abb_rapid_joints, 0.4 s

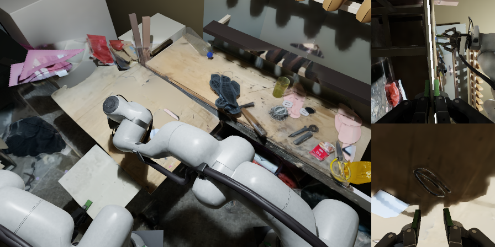R joints 53 66 -5 -52 -13 121 -92, 557 282 33, 26 -12 -96, 47 88 1, 35. L joints 63 64 24 -127 -69 70 107, 195 501 -22, 85 -53 4, -3 3 100, 4. Camera -1 52 1046, 48 1 -88, -3 -100 -2
T_ROB_R: MoveAbsJ [53.3,66.3,-5.4,-52.2,-13.2,121.5,-92.0], vmax, fine, tool0;
T_ROB_R: g_MoveTo 34.7;
T_ROB_L: MoveAbsJ [63.2,64.0,24.3,-127.0,-69.1,69.5,106.8], vmax, fine, tool0;
T_ROB_L: g_MoveTo 3.9;

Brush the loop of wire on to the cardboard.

T_ROB_R: MoveAbsJ [53.3,66.3,-5.9,-54.8,-13.3,123.3,-90.8], vmax, fine, tool0;
T_ROB_R: g_MoveTo 35.3;
T_ROB_L: MoveAbsJ [61.6,62.8,23.8,-129.0,-69.2,70.5,107.6], vmax, fine, tool0;
T_ROB_L: g_MoveTo 0.0;
